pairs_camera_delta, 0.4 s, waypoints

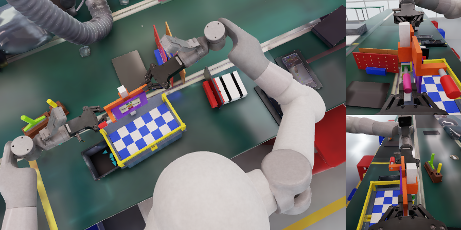R -85 -90 818, -82 56 10, -52 -82 24, 7. L -216 -11 867, 84 -44 32, 52 81 -25, 14. Camera 1037, 0 -29 -96

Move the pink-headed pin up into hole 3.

R: position x=+0 y=+0 z=+0 rotation rx=+0.1 ry=-0.1 rz=+0.1 grip=-7 | L: position x=+6 y=-4 z=+1 rotation rx=+0.2 ry=+0.4 rz=-0.2 grip=-14
